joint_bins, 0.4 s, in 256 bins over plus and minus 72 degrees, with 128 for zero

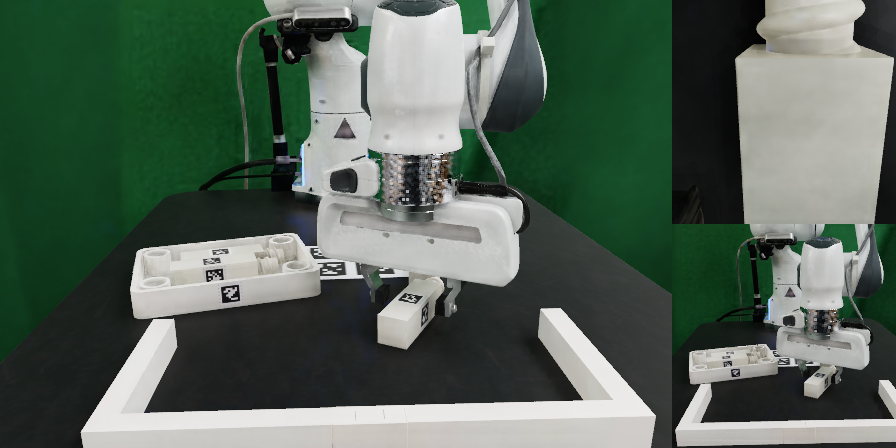R joints 17 31 -11 -135 22 165 64, 485 20 28, -1 0 -100, 55 84 0, 55. Camera 1018 -99 274, -95 8 -29, 9 100 -2

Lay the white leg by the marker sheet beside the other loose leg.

128 129 128 129 128 128 129 42
